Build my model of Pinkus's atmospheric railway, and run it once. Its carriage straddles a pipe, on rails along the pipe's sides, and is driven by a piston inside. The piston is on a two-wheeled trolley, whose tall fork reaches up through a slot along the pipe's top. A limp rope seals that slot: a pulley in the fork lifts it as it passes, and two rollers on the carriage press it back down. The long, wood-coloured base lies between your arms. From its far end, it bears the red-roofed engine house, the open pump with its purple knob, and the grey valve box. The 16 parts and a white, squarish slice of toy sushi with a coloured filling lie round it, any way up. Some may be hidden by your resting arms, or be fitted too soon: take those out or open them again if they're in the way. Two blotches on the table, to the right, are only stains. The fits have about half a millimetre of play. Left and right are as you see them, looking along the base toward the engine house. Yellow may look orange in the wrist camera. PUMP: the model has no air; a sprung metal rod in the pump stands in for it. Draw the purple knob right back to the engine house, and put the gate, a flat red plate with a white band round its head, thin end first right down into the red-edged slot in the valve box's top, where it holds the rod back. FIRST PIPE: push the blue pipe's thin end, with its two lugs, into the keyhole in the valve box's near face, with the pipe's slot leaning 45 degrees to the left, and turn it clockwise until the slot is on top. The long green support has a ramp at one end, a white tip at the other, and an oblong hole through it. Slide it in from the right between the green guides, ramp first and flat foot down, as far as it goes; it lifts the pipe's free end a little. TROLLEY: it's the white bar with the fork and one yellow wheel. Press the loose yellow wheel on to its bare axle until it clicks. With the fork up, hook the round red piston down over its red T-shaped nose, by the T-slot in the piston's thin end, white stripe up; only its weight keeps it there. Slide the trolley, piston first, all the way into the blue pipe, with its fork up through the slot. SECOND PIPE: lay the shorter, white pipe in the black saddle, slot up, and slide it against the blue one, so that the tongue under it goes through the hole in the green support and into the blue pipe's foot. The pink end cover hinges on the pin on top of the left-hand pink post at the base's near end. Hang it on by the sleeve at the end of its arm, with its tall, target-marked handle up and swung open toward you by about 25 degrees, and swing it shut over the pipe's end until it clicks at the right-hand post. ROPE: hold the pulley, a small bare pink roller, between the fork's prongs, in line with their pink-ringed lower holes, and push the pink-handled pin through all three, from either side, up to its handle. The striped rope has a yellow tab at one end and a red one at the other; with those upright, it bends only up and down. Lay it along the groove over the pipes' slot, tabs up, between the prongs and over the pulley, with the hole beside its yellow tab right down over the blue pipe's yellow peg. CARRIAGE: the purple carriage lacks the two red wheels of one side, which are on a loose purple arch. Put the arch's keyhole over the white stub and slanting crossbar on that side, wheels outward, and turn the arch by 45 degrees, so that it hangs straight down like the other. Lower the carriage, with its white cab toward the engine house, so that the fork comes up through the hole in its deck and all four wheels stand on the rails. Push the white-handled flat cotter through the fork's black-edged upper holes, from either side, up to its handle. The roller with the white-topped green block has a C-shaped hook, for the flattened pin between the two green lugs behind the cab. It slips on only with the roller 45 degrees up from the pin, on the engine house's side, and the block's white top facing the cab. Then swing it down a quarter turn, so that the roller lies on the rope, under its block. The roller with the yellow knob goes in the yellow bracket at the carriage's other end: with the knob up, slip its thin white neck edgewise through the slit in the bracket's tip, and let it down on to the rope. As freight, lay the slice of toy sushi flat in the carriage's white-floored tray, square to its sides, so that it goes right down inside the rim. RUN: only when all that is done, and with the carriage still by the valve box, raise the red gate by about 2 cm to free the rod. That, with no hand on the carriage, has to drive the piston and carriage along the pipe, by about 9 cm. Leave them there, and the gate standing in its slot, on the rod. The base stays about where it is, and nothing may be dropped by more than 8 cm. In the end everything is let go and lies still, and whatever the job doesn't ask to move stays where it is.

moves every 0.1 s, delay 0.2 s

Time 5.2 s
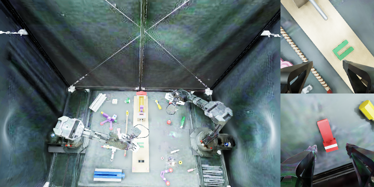C563 R570791376497600505407496536053 L492787299525594524423505563061

R499496511501495500500
R498496509501496500500
R498495509502497500500
R499495509502496500500
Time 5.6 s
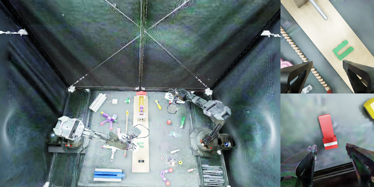C563 R570792378499600505404498529053 L492787299525594524423505563061

R499495510502496500500
R499495511502496500500
R499496510501496500500
R499495509501496500500
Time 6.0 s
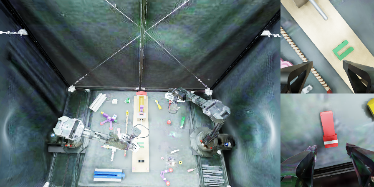C563 R571792379500600505403499523053 L492787299525594524423505563061

R499495510502496500500
R499496510502496500500
R499495510502496500500
R498495509
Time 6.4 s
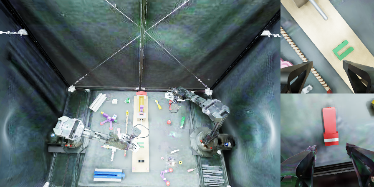C563 R572793381502600505402501518053 L492787299525594524423505563061

R497494507
R497494505
R497494505
R497494505
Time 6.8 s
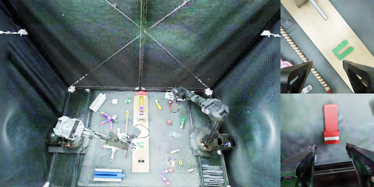C563 R572793382502600506401501515053 L492787299525594524423505563061

R497494504
R498495504
R499496503
R499497502
R499497501
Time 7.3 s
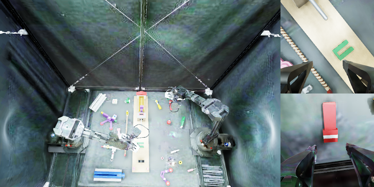C563 R571792383502600506401501515053 L492787299525594524423505563061

hold
hold
hold
hold
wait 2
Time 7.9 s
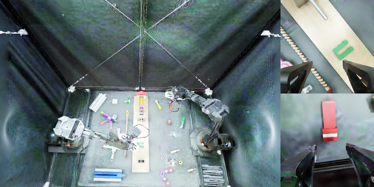C563 R571792383501600507401500515053 L492787299525594524423505563061

hold
R499505499
R499509499499500499500
R500512498
R500515497
R500515497498500499500
R500515496497500498500
R501512495497500498500
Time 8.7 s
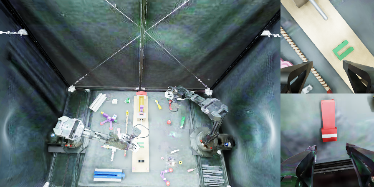C563 R571793384501600507401500515053 L492787299525594524423505563061

R500511496
R499510496
R499511496
R499511497
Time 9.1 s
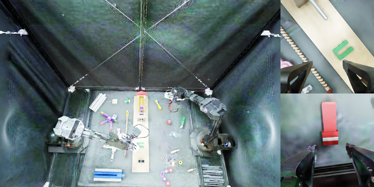C563 R571796384502600506401501515053 L492787299525594524423505563061

R499512496
R500512496
R500512495
R501511495
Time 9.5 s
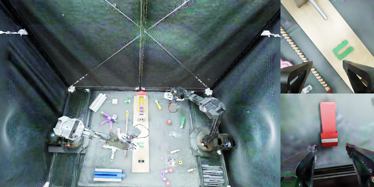C563 R571798384502600506401501515053 L492787299525594524423505563061

R502512494
R502512494
R502513494
R502513494498500498500
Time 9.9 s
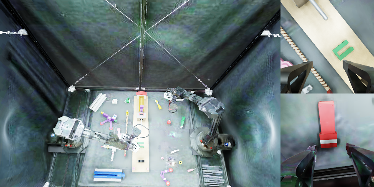C563 R570799384501600507401500515053 L492787299525594524423505563061

R502512494498500498500
R502510493498500498500
R502508494
R503508493
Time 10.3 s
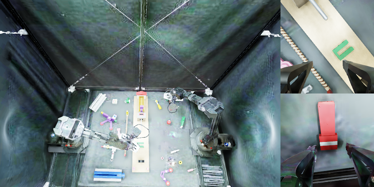C563 R570800385502600506401501515053 L492787299525594524423505563061

R502508493
R502508493
R502506495
R501504497
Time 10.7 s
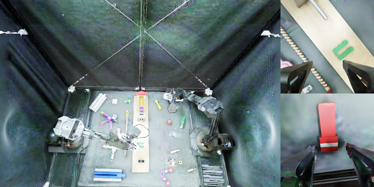C563 R571801384502600506401501515053 L492787299525594524423505563061

R501502498
hold
hold
hold
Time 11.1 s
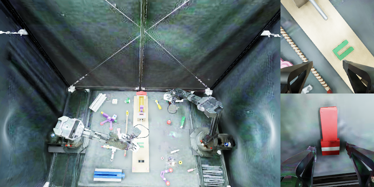C563 R571803383503600505401502515053 L492787299525594524423505563061

hold
R500500501500500500460
R500500500499500500460
R500500500500500500462
R500500501500500500470
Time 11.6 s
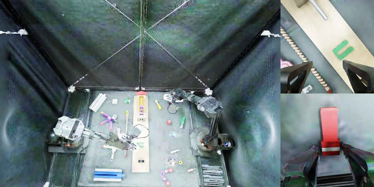C563 R571803383503600505401503515035 L492787299525594524423505563061

R499500501500499501470
R500500501500500500470
hold
hold
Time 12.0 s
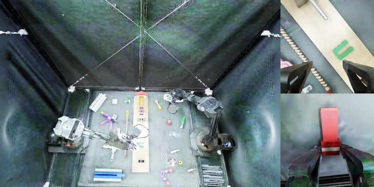C563 R571803383503600504401503515031 L492787299525594524423505563061

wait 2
R500494500
R499488499
R499482499
R498478501501501501490
R497476502
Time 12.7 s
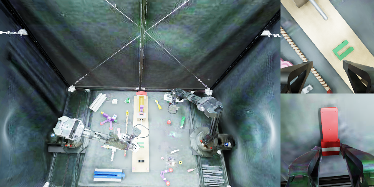C563 R572802382504600503401504515031 L492787299525594524423505563061

R497480502
R495484496502504502490
R494486491502507502490
R494488486501508502490
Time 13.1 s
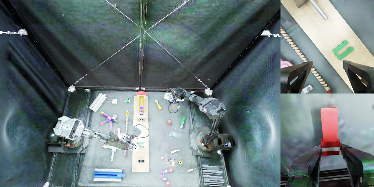C563 R572797381504600503401504517031 L492787299525594524423505563061

R495490483501508501490
R496490483500508501490
R497493487500505500490
R498494487500505500490
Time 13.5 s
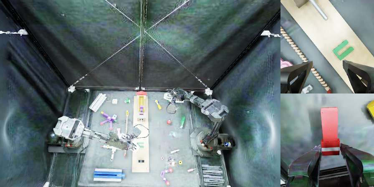C563 R569793378503600504404502527031 L492787299525594524423505563061

R498494485500507500490
R497494482500508500490
R496493482501508501490
R497494482501507501490
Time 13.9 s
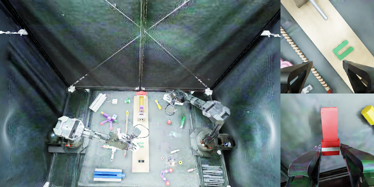C563 R568792374504600504406502535031 L492787299525594524423505563061

R497494482500507501490
R497494483500508500490
R496494482500509500490
R496494481500508500490
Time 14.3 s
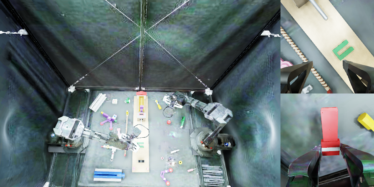C563 R567790368504600504410502545031 L492787299525594524423505563061

R497495482500507501490
R498495482500508501490
R497495482500509501490
R496496481500508500490
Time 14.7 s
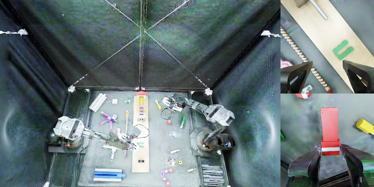C563 R565788363504600504416501554031 L492787299525594524423505563061

R496496481500508500490
R496496482500507500490
R497496483500508501490
R497498482500508501490
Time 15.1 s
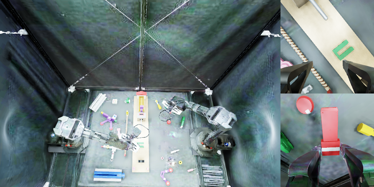C563 R564787357504600504422501563031 L492787299525594524423505563061

R497498481500508500490
R496499480500509500490
R497498482500508501490
R497499483500507501490
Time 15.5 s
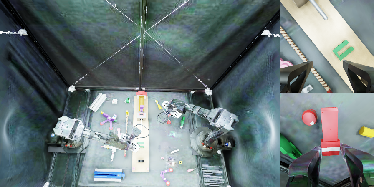C563 R562786352504600503430501571031 L492787299525594524423505563061

R497500483500508501490
R496501481500508501490
R496501480499508500490
R496500483500508500490
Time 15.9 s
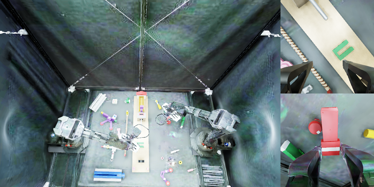C563 R561786346505600503438500579031 L492787299525594524423505563061

R496501483500507500490
R497502482500508501490
R497503482500508501490
R497503482500508501490
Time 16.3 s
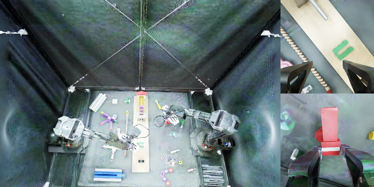C563 R559786341505600503447500585031 L492787299525594524423505563061

R497503482499507501490
R496504482499508501490
R496504482500508501490
R496504482500508500490
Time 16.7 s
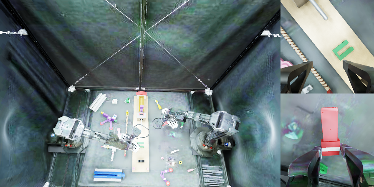C563 R558787335505600502456500590031 L492787299525594524423505563061

R497505482500508500490
R497505483500508500490
R497506483500507500490
R497506482499507500490
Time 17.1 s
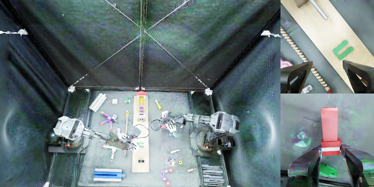C563 R556788330505600502467500594031 L492787299525594524423505563061

R497507482499508500490
R497507482499508500490
R498507482500508500490
R498507483500508500490
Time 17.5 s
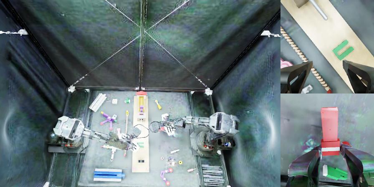C563 R555790324504600502477500597031 L492787299525594524423505563061

R498507482500508500490
R498507483500508500490
R498507484499507500490
R498506485499506500490
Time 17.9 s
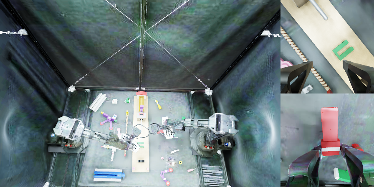C563 R553791319504600501488499599031 L492787299525594524423505563061

R500506488500505500490
R500508491500503500490
R500510493
R501511495500502499490
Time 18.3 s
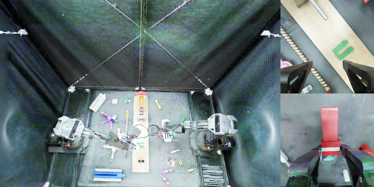C563 R552793315504600501496499600031 L492787299525594524423505563061

R501511496
R501510496
R502509496500501500490
R502508496
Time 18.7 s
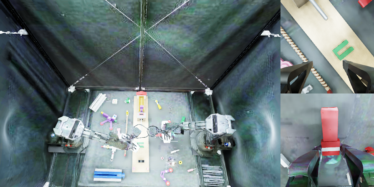C563 R551796313504600501498499600031 L492787299525594524423505563061

R501507496
R501508496499501500490
R502508497
R502508496
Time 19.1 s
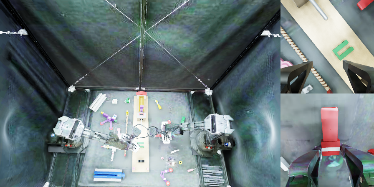C563 R551798313504600501499499600031 L492787299525594524423505563061

R502505497
R502505498
R502507498
R502507498
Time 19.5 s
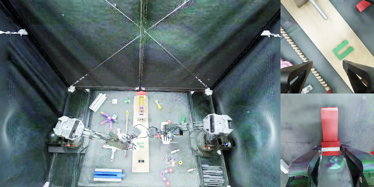C563 R551799312504600500500500600031 L492787299525594524423505563061

R502508498
R502508498
R502506498
R503505498
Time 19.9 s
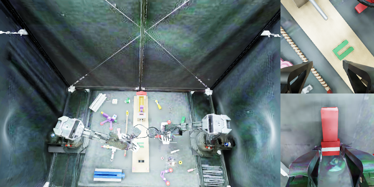C563 R551801312504600500500500600031 L492787299525594524423505563061

R503503498
R502502498
R502502498
R502502498
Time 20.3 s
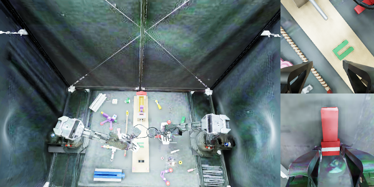C563 R551802312504600500500500600031 L492787299525594524423505563061

R501501498
hold
hold
hold
hold
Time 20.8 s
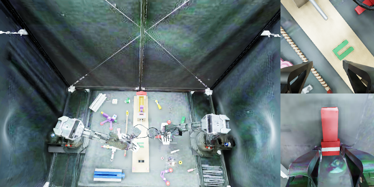C563 R552802312504600500500500600031 L492787299525594524423505563061

hold
R500500500500500500520
R499499500500500500520
R500499500500501499517
hold
R499493500
R498487501
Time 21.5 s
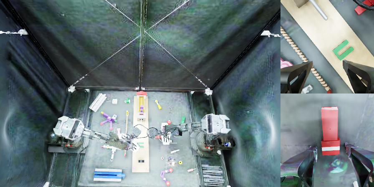C563 R552802311505600500501500600049 L492787299525594524423504563061

R496487501
R494484501
R493482501
R493478501
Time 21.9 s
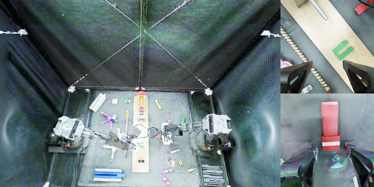C563 R553800311507600500501500600049 L492787299525594524423504563061

R493478501
R493482501
R494488501
R494492501
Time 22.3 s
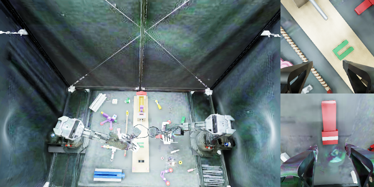C563 R553795311507600500501500600049 L492787299525594524423504563061

R493494501501500503500
R494495501
R494495501
R495495501
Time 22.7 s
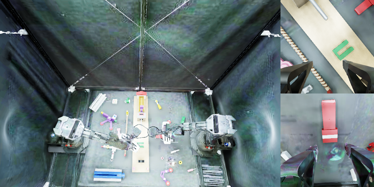C563 R553794311507600500501500600049 L492787299525594524423504563061

R495496501
R496497500
R498499500
hold
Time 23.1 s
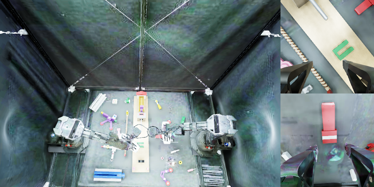C563 R552793311505600501501499600049 L492787299525594524423504563061

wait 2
R500500500500507501500
R500500500500515502500
R501500501500520502500
R503501501500522501500
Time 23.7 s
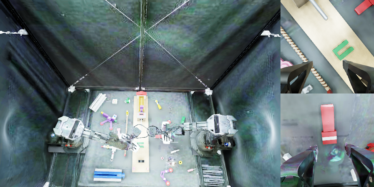C563 R551793311504600501506499600049 L492787299525594524423504563061

R506502500499522500500
R507502501499522501500
R507503502499522501500
R507503502500522501500
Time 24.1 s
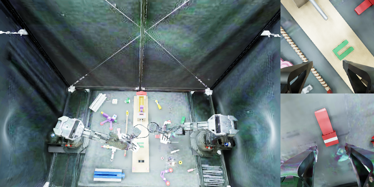C563 R550792311500600500532499595049 L492787299525594524423504563061

R507504501499522500500
R507503501499522500500
R507503501499522500500
R507503502499521500500
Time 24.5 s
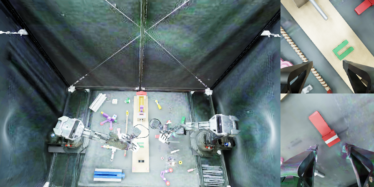C563 R550792311498600500556501583049 L492787299525594524423504563061

R507503502499521500500
R507503502499522500500
R507503502499522500500
R508504501498522500500
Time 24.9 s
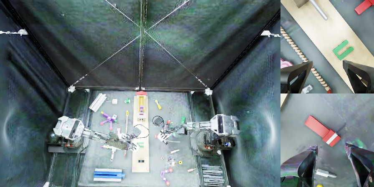C563 R550791311496600500576503565049 L492787299525594524423504563061

R508504502498522500500
R508504502498522500500
R507503502498522501500
R508504501498521500500
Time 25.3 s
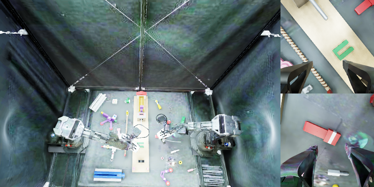C563 R550791311493600500591506541049 L492787299525594524423504563061

R508504501498521500500
R507504502498522500500
R508504502498522500500
R508505501498521499500
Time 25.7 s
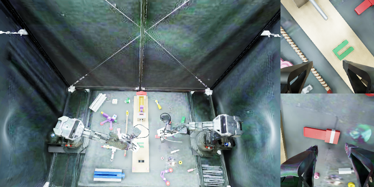C563 R550791311490600500598509515049 L492787299525594524423504563061

R508505502497521500500
R508505501497522500500
R508505502497522500500
R508505501497521499500
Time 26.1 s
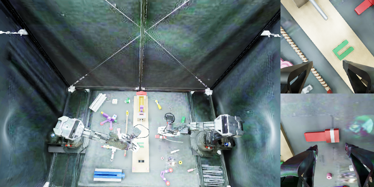C563 R550791311488599500599512488049 L492787299525594524423504563061

R508505501497521499500
R509505501497522499500
R509505501497521500500
R508505501497521500500
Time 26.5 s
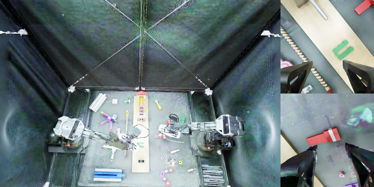C563 R551791311486599500591513462049 L492787299525594524423504563061

R508505501496521500500
R509505501496521499500
R509505501496522499500
R509506502496521499500
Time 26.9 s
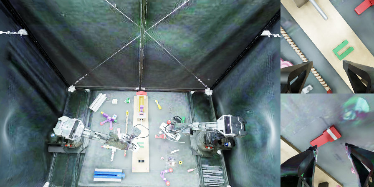C563 R551790311483599500577514438049 L492787299525594524423504563061

R509506501496521499500
R509505501496521499500
R509506501496521499500
R509506501496521499500
